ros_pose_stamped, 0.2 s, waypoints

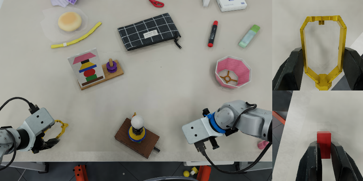R 206 -170 35, -3 28 -96, 98 21 3, 18. L 271 248 53, 28 -41 -87, -84 -54 -3, 46. Camera 76 32 671, 43 -7 -90, -15 -99 0
right_pose: {position: {x: 0.2060, y: -0.1701, z: 0.0349}, orientation: {x: -0.622, y: -0.770, z: -0.102, w: 0.102}}
right_gripper: {position: 0.0178}
left_pose: {position: {x: 0.2710, y: 0.2484, z: 0.0528}, orientation: {x: 0.846, y: -0.468, z: 0.230, w: 0.112}}
left_gripper: {position: 0.0458}

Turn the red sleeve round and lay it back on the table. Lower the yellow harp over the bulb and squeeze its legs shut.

right_pose: {position: {x: 0.2135, y: -0.1752, z: 0.0320}, orientation: {x: -0.500, y: -0.855, z: -0.090, w: 0.103}}
right_gripper: {position: 0.0000}
left_pose: {position: {x: 0.2811, y: 0.2551, z: 0.0476}, orientation: {x: 0.907, y: -0.336, z: 0.238, w: 0.085}}
left_gripper: {position: 0.0002}
